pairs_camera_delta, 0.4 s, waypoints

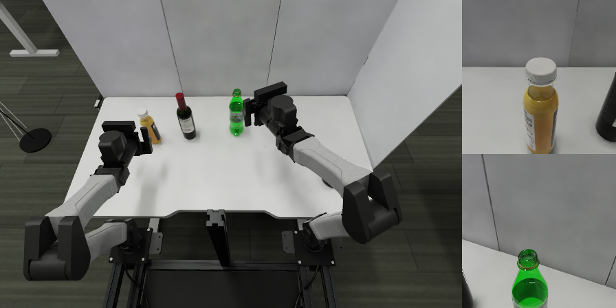R 78 -156 844, -41 -65 64, 91 -36 21, 73. L -337 -50 906, 1 -62 78, 100 0 -2, 74. Camera 876, -2 -53 -85

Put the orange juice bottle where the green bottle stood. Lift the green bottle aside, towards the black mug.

R: position x=-8 y=+11 z=+15 rotation rx=-0.6 ry=-0.3 rz=-2.3 | L: position x=+2 y=+16 z=+14 rotation rx=-2.6 ry=+0.7 rz=-0.4
